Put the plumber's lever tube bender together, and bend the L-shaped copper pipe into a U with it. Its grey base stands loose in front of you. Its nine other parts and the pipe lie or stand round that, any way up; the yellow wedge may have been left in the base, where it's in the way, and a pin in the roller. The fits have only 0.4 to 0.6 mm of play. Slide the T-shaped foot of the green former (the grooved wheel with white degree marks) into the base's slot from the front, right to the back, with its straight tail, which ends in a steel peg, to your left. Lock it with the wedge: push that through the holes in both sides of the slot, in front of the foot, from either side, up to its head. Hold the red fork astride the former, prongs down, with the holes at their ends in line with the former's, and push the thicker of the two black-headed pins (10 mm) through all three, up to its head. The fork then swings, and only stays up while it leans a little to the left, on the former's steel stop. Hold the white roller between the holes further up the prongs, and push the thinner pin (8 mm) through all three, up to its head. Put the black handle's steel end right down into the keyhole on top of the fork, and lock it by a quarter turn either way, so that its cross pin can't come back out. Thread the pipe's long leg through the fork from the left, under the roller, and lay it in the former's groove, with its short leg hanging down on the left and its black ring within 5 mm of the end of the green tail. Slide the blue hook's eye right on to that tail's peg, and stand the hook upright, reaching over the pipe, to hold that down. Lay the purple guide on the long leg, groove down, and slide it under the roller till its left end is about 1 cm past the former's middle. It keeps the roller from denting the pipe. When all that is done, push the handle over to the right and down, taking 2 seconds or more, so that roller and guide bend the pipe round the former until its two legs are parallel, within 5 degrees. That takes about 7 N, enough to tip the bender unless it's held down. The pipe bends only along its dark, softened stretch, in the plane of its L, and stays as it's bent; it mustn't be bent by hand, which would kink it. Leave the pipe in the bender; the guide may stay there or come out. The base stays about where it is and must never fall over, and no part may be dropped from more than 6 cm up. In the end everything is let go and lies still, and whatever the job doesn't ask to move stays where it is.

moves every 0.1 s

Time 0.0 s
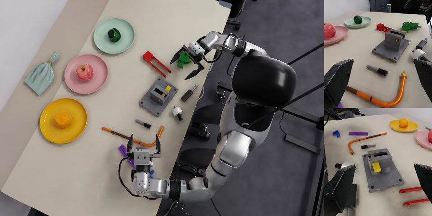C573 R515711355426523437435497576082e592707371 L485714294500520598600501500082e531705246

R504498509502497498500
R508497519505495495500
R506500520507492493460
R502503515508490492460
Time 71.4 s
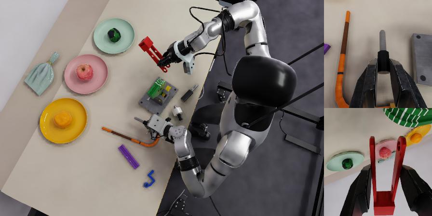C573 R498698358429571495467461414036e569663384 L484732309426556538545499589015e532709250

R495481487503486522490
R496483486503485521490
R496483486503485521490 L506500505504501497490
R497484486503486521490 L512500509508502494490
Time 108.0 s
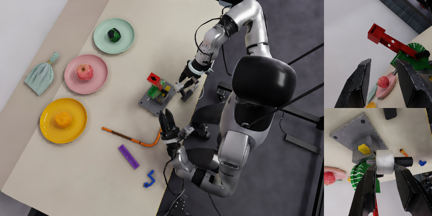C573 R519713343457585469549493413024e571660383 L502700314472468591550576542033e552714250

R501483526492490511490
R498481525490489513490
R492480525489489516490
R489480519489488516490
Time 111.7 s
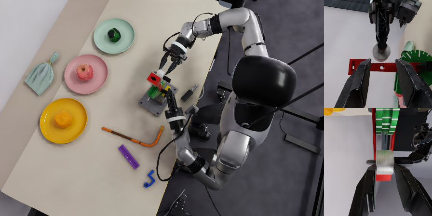C573 R501697347446520418583500445024e568672385 L507699332479487597512598515033e545717255

L496498514500498502500
L495499517
L496502516
L497502513
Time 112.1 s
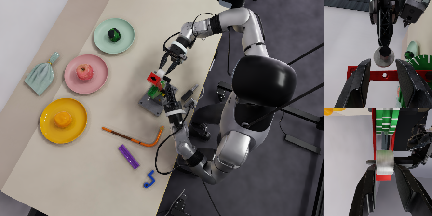C573 R501697347446520418583500445024e568672385 L505697337478486597509598517033e543719261

L497502511
L498501509
L498501509
L499501506
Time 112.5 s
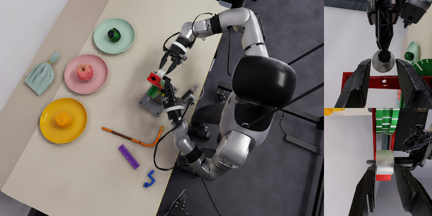C573 R501697347446520418583500445024e568672385 L505697340478487597509598516033e542719263

L499501506
L499501507
L499500505
L499501503
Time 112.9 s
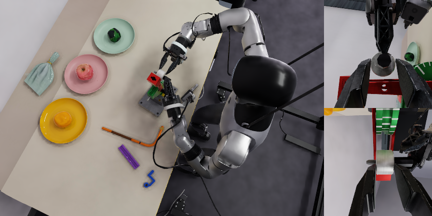C573 R501697347446520418583500445024e568672385 L504697342478487597509598516033e541719265

L500501501
hold
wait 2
L500500500500500500467
L500500500500499500467
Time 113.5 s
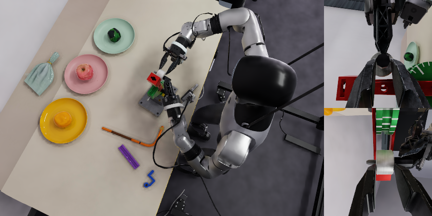C573 R501697347446520418583500445024e568672385 L504698343478487597509598515019e541719265

L500500500500500500482
L501500500500500500486
L501500500500500500486
L501500500500500500486
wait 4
L502500499
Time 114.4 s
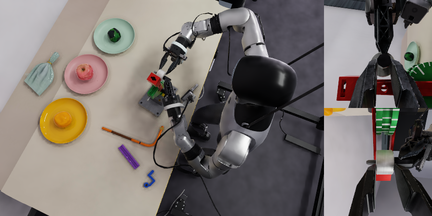C573 R501697347446520418583500445024e568672385 L504697343477487597509598515015e541720265

L504500498
L506500496
L507500496
L507500496
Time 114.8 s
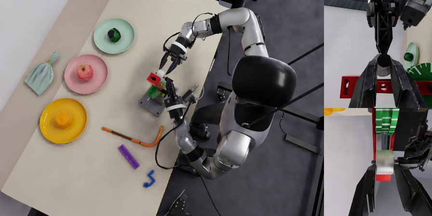C573 R501697347446520418583500445024e568672385 L506697341477487596510598516015e543720264

L507500496
L507500496
L507500496
L506500497
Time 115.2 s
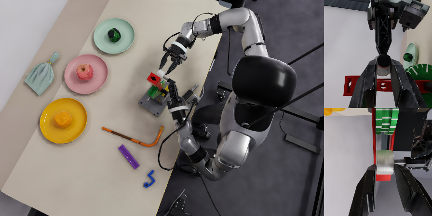C573 R501697347446520418583500445024e568672385 L508697340477487596510598516015e545720263

L506500496
L507500496
L508500495
L506500496
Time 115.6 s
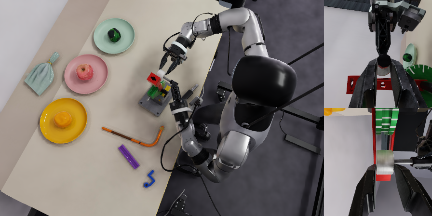C573 R501697347446520418583500445024e568672385 L510697339477487596510598516015e547720262

L506500496
L507500496
L508500496
L506500497
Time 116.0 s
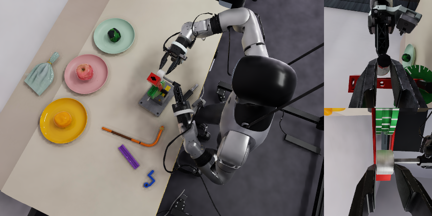C573 R501697347446520418583500445024e568672385 L513698337477487597510598515015e550719260

L506499496
L507499496
L508499495
L506498496
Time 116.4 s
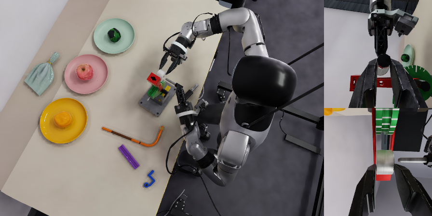C573 R501697347446520418583500445024e568672385 L515698336477488597510598515015e552719259

L504498498
L502498499
hold
hold
L499499497
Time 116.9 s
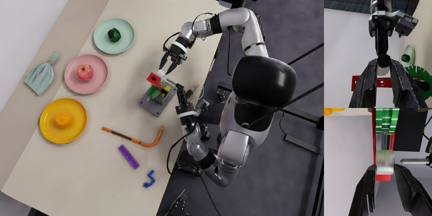C573 R501697347446520418583500445024e568672385 L516698335477487597509598515015e553719258

L497500495502501499490
L496500494
L495502494502501498490
L495502493
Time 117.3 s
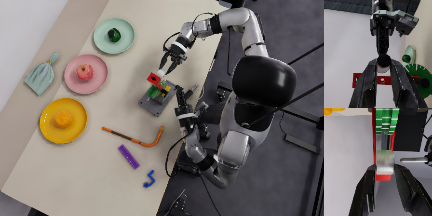C573 R501697347446520418583500445024e568672385 L515698334479486597509598516015e552718257

L495502493502501498490
L495501493502501498490
L494501493502501497490
L495500493
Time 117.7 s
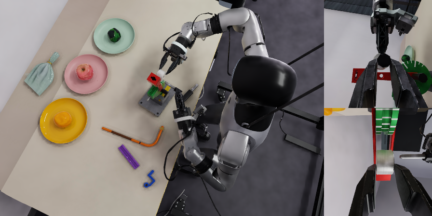C573 R501697347446520418583500445024e568672385 L514698332480485597511598517015e551717254

R500501499501501499490 L495501493
R500501498502502499490 L494501492502500498490
R500502498503502498490 L494501493
R500504498503501498490 L494501493502500498490
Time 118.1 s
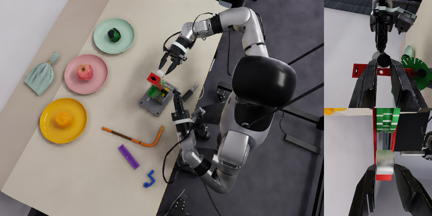C573 R500696346444521420582501443024e568671385 L513699330481484597513597519015e550716253

R500505498 L494501492502501498490
R500505498 L494501493
R500504498 L495501495
R500504497 L496499497
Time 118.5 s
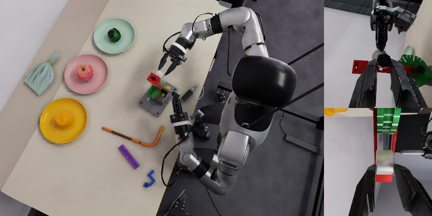C573 R500697346444522420582501443024e568671385 L512699328482483597514597519015e550715252

R500504497 L497499498
R499504497 L497499498
R499504497 L497499498
R499505497 L498500499
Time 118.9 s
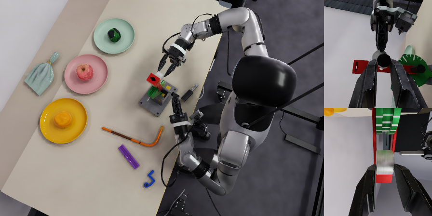C573 R499697345444521420582501443024e567671384 L511699328481483597514597520015e550715251

R498505496
R497505495
R498505496
R497505496e494496498
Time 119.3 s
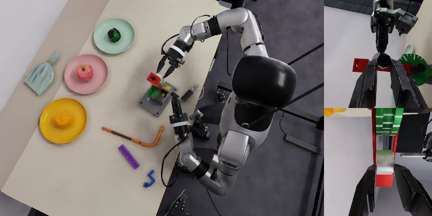C573 R498697343444521420582501443024e566672384 L511699328481483597515597520015e550715251

R497505494e493496498
R496504495
R497505495
R496504494
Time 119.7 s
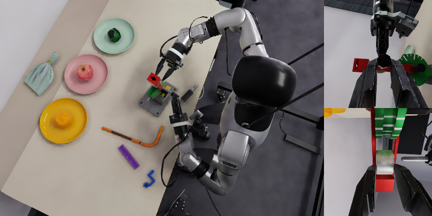C573 R497698341445522420582501443024e564671384 L511699328481483597515597520015e550715251

R497503496
R499503499
R500502500
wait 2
R500502500
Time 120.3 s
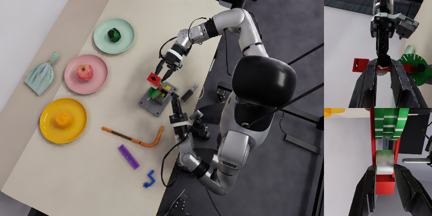C573 R496699340445522420582501443024e563671383 L511699328481483597515597520015e550715251

hold
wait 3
L499500500
L498500501
L496501502
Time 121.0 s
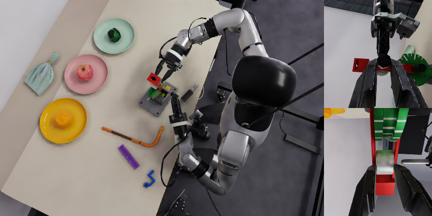C573 R496699340445523420582501443024e563671383 L511699328481483597514597520015e549715252

L495501503
L496501502
L499501501
hold
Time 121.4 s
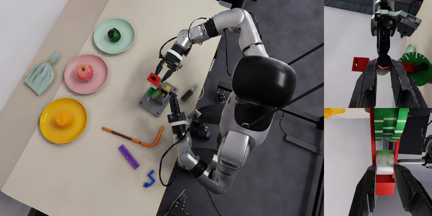C573 R496699340445523420582501443024e563671383 L510699328481482597514597520015e548716252

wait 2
L499500501
L498500502
L498500502
L498500502
L498500502
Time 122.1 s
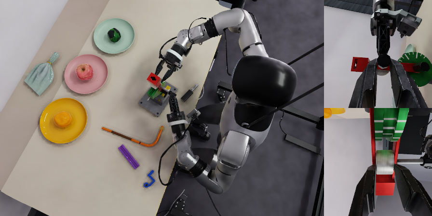C573 R496699340445523420582501443024e563671383 L509699329481483597514597520015e547716253

L497500502
L497500503
L496500503
L495500503
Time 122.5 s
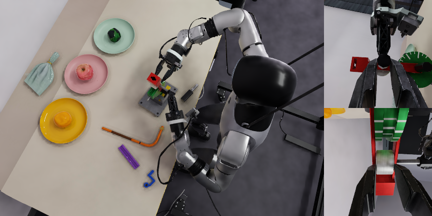C573 R496699340445523420582501443024e563671383 L508699330481483597514597520015e546716254

L495501503
L496501503
L498500502
hold
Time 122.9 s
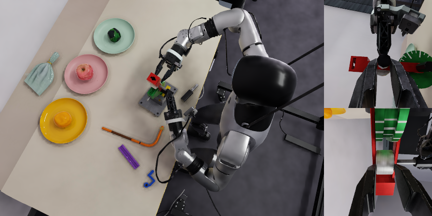C573 R496699340444523420582501443024e563671383 L507699331481482597514597520015e545716254

hold
hold
L499500501
L498500501
L496500503
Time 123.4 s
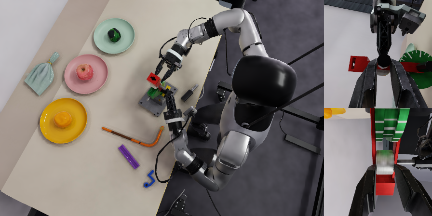C573 R496699340445523420582501443024e563671383 L506699331481483597514597520015e544716255

L495500504
L494501504
L495501504
L497501502
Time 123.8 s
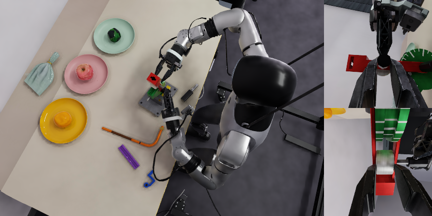C573 R496699340445523420582501443024e563671383 L504699332481483597514597520015e542717256

hold
hold
hold
R500500500500500500514
R500500500500500500510
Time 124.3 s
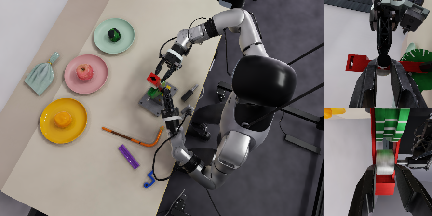C573 R496699340445523420582501443025e563671383 L504699333481482597514597520015e542717256

R500500500500500500507
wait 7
L499500501499500500490
L498500501
L497499502
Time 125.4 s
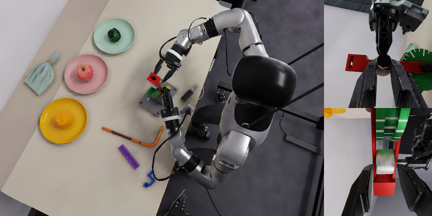C573 R496699340444523420582501443033e563671383 L504699333482483597514597520015e541717256

L496499502
L496500503
L497500502
L496500503
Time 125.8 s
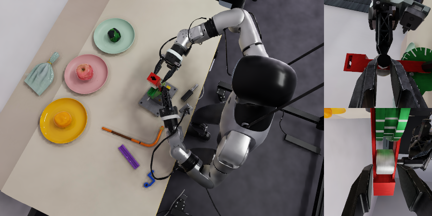C573 R496699340445523420582501443033e563671383 L502699334482483597514597519015e540717257

L495500504
L494500504
L495500504
L495500503
